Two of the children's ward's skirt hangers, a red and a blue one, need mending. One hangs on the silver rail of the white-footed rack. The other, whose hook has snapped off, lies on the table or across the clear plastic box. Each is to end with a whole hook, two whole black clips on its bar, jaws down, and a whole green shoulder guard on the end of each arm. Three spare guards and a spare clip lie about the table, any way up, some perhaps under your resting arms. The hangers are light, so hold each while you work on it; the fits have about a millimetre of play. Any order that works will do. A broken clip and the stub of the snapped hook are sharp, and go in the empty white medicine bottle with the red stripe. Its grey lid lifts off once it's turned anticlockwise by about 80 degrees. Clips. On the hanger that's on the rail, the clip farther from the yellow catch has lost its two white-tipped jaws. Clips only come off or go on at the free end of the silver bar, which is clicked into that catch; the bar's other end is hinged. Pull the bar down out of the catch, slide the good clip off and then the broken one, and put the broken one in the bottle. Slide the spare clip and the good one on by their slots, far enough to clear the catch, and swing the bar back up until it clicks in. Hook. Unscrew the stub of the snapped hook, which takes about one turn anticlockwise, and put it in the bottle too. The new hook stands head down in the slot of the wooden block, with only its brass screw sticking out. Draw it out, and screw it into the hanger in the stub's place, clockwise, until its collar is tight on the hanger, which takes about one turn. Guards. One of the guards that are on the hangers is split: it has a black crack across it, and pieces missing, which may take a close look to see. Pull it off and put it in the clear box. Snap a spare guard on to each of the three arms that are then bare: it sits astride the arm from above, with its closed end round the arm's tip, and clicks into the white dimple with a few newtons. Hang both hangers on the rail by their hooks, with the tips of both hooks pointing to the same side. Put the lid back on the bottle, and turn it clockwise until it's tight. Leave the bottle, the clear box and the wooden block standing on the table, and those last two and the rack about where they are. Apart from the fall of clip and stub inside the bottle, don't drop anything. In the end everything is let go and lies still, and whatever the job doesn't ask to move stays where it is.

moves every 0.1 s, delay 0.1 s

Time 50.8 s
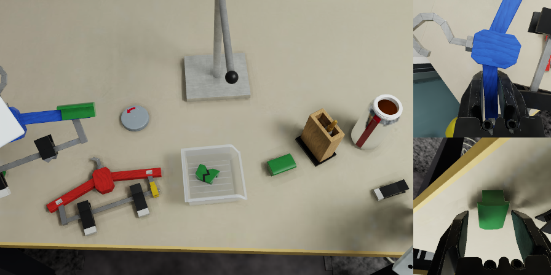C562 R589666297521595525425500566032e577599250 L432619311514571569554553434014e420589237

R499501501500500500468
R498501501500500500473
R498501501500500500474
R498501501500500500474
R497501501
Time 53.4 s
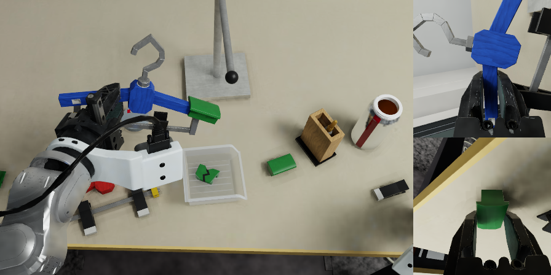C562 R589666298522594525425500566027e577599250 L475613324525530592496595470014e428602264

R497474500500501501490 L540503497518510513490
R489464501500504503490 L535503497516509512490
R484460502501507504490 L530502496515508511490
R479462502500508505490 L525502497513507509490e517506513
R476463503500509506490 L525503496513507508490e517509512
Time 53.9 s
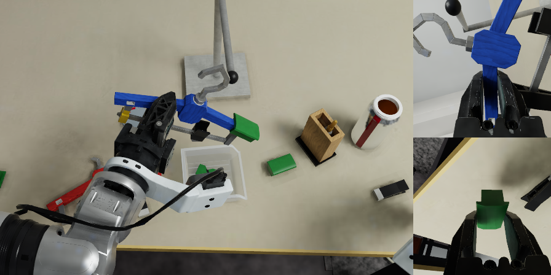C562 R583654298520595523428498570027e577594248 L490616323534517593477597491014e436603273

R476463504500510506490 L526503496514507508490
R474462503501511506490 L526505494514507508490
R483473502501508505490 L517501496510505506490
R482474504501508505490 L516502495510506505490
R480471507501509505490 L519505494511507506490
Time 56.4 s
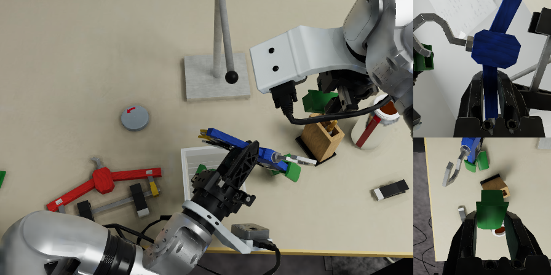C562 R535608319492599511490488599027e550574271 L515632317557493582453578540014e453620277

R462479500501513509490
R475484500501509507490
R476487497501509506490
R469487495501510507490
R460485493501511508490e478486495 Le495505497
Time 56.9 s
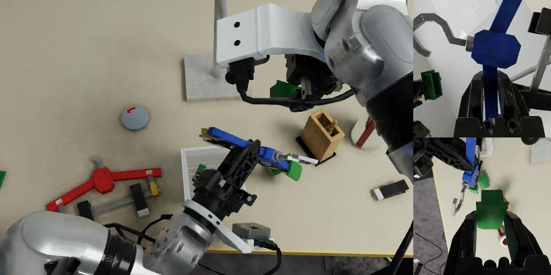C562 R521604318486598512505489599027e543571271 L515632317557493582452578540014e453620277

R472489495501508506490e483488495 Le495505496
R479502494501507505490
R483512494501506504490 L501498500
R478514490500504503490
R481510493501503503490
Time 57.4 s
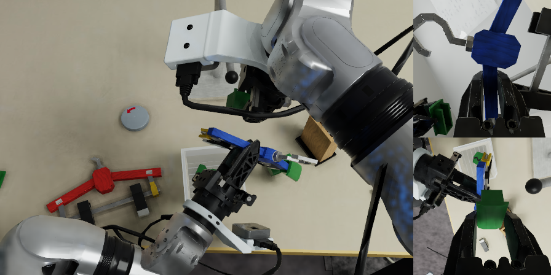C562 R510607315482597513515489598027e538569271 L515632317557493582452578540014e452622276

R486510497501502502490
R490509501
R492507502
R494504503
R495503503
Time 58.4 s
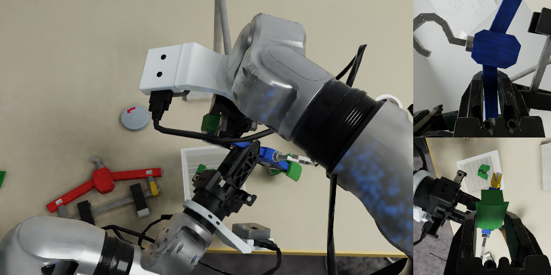C562 R504616315481597513516490598027e537571273 L515632317557493582452578540014e452622276

R498496502
R499495502
R499495502
R499495502
R499495502
R500496502
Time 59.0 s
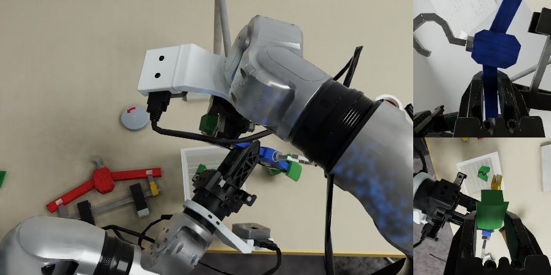C562 R504615315481597513516490598027e537572273 L515632317557493582452578540014e452622276

R500497501
R500497500
R500498500
hold
hold
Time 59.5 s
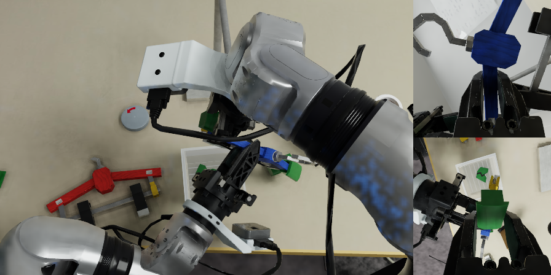C562 R504614315480597514517489598027e536572273 L515632317557493582452578540014e452622276

hold
R499502501
R498504502
R497505502499499500490
R497507502
R497507502
R499506502
R499506502
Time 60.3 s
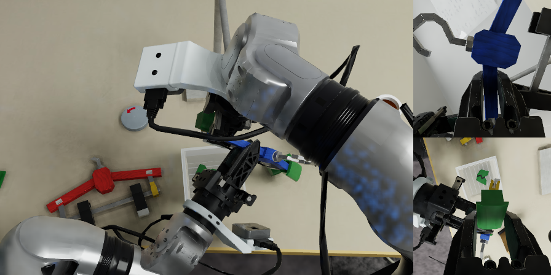C562 R502616316479597514516490598027e536572274 L515632317557493582452578540014e452622276

R499506503
R498506502
R498505502
R499505500
R498505497
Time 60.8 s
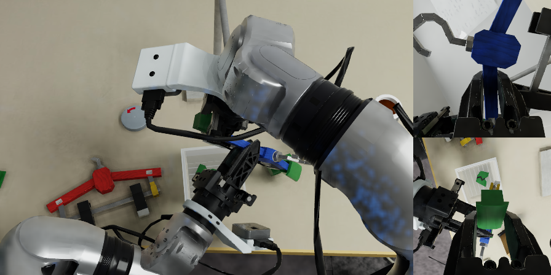C562 R502617316479597514516489598027e535573274 L515632317557493582452578540014e452622276

R498505495
R498505494
R499504496
R499505496
R498505498
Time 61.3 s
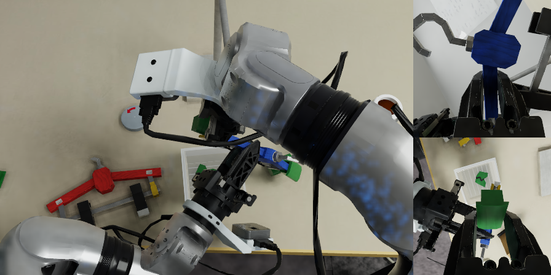C562 R501618316480597516516487598027e535573275 L515632317557493582452578540014e452622276

R498505500
R498506502
R499506503
R500505502
R500504501
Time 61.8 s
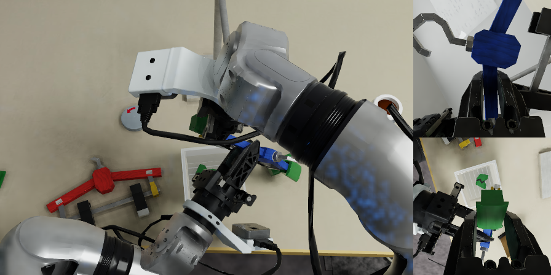C562 R501618316479597514516489598027e535574275 L515632318557493582452578540014e452622276

R501504501
R501504501
R501504500
R501504500
R501503500
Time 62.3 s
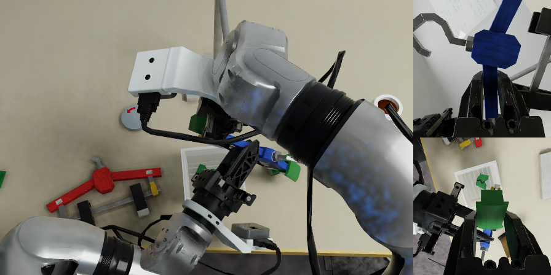C562 R501619316479597514516489598027e534574275 L515633318557494582452578539014e452622276

R501503500
R501502500 L501498500
R501502500 L501497500
L500497500
L500497500
L500497500
R499502500504503500490 L500497500
R499503500507506500490 L500497500
R498503500510509500490 L500497500
R499503499510509499490 L501497499
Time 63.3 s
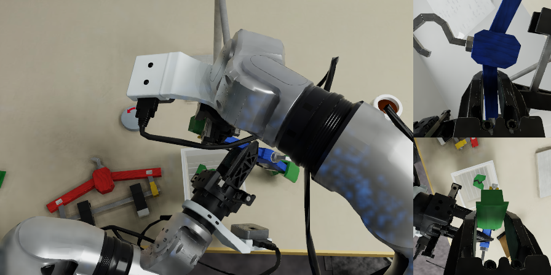C562 R500620316481596521520483596027e535574275 L515633318556495582451578539014e452622276

R498502499510509499490 L501497499
R498501499510509500490 L501498499
R498501498505507501490
R498501496500504501490
R499502496498503501490
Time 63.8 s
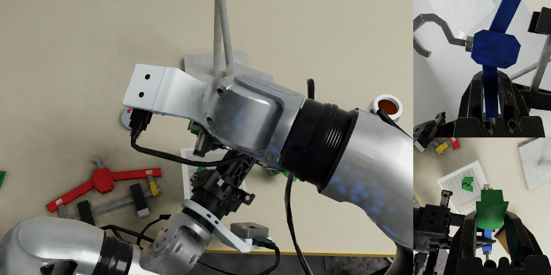C562 R500620317486593535530470591027e537575276 L515633318556494582452578539014e452622276

R500503496497502501490
R502504495497501501490
R503506495497501501490
R506508495
R507509495 L500498501
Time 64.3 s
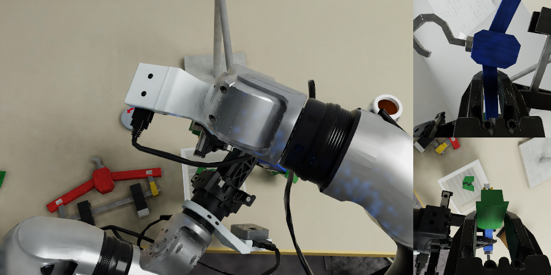C562 R501621316485593535532472590027e538576276 L515633317557495582451578539014e452622276

R508509494 L500497501
R509509494e508499498 L500497501
R508508494e508498498 L500497501
R509509494 L500498501
R508509495
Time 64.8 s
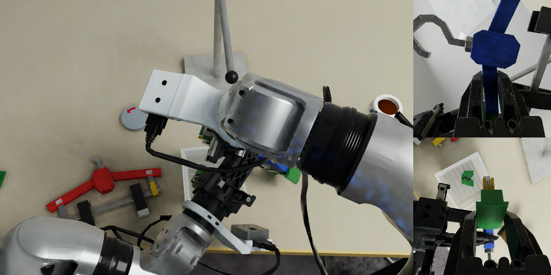C562 R505624316486593535533471590027e541576275 L515633317557494582451578539014e452622276

R509510495
R509510496
R511510496 L499498501
R509510496497500498490 L499497501
R507509495497501498490 L500497500
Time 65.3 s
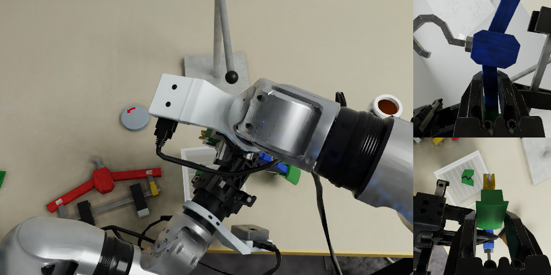C562 R506625316482592535532472591027e544577275 L515634317557495582451578539014e452622276

R506509496496501498490 L499497500
R506510496496501498490 L499497500
R502506497497500498490 L499497500
R499503499499499498490 L500497500
R499500500500499497490 L500497500
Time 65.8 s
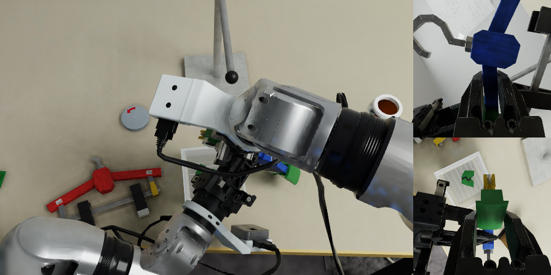C562 R505625316481592535530471591027e544576275 L515633318556495583451578538014e452622276

R499498499500499498490 L502498499
L503500498
R501502498 L502502498
R502503498 L502502498
R502503498 L502502498
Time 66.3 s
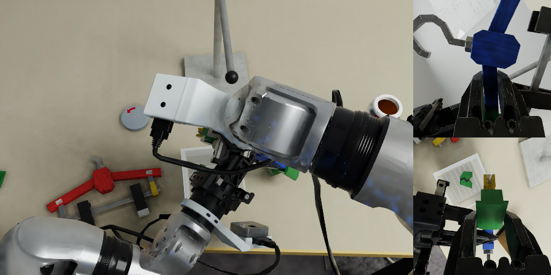C562 R505624316482592536529470591027e543576275 L514632318556493583452579539014e452622276

R502503498 L502502499
R502503498 L502502499
R502503498 L502502499
R502503498
R502503498
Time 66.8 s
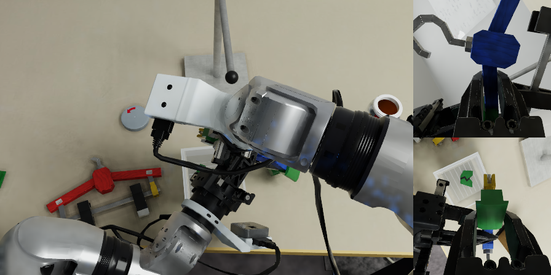C562 R505624316483592536529470591027e543576275 L515633318556494582452578539014e452622276

R502503498
R501503498
R501503498
R501503498
R501503498499500499520
R501502498499500499520
R501502498499500499517 L499502501
R498497499 L491520506492495504490
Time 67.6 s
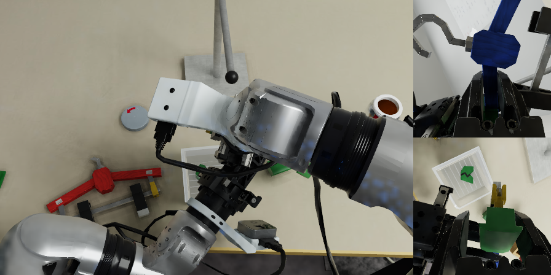C562 R506626316485593534530471591046e543576275 L518627316560485579457577547014e453621277

R498496499 L492520505492496504490
R498496500 L493515504494497503490
R498497500 L497508501497499502490
R499497501 L500504500
R499497501 L501502499
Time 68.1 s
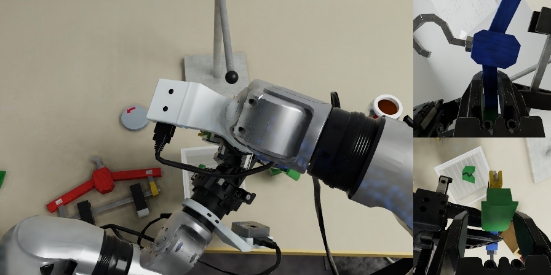C562 R506625315485593534529471591046e543576275 L515632318557493582452578540014e452621276

R499498501
hold
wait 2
R500489494 L497496494501506499490
R499478487 L494493489502512498490
R505470483499494502500 L493491484502516498490
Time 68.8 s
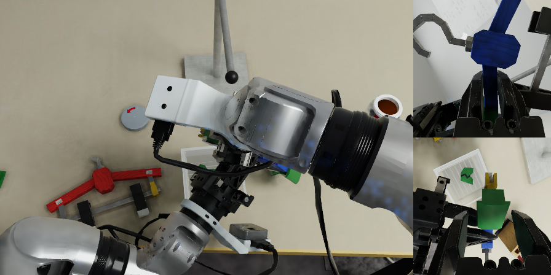C562 R506621314484592537530469590046e545574273 L513632317561492579455578543014e448620275

R510470483498488504500 L497489481502518497490
R516473491500483506500 L498489481502518497490
R517479495501480506500 L497490481502518497490
R515485498502479507485 L496490481502518497490
R513487499502479508485 L495490482502518497490
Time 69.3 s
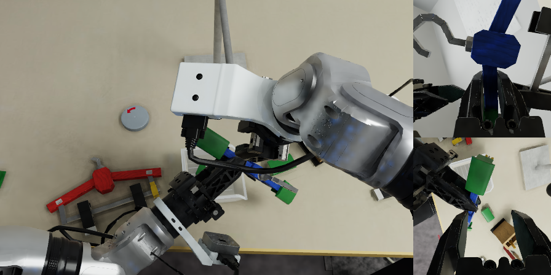C562 R511608310466589531513472595040e555571266 L511628309579487560470577556014e437615271

R509492500503479510491 L495490482502518497490
R509496502503481511500 L495490483501518497490
R506499503504482512500 L495490483501518497490
R502499503504482513500 L494491484501517497490
R501499502504482514500 L493492485501517498490
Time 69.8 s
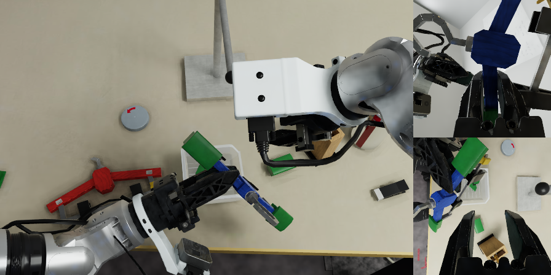C562 R515606311444580522493469595032e563577263 L509623302591481536490576564014e431609268

R501500501505482514500 L492492486501517498490
R500500501505482515500 L491492486501517498490
R500501500505482515500 L491492487501516498490
R498501498506482516500 L490492487501516498490
R496501494506483517500 L490493488500516498490
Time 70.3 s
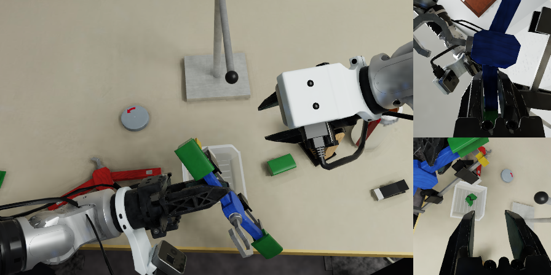C562 R517608312423563509476459588032e566586264 L505618294597477508512573567014e429604266

R495502490506483518500 L490494488500516498490
R495503487507484518500 L490494488501515498490
R494504483508485518500 L489494489501515498490
R494504480508486519500 L490494489501516498490
R492505478508486519500 L490494490501516499490
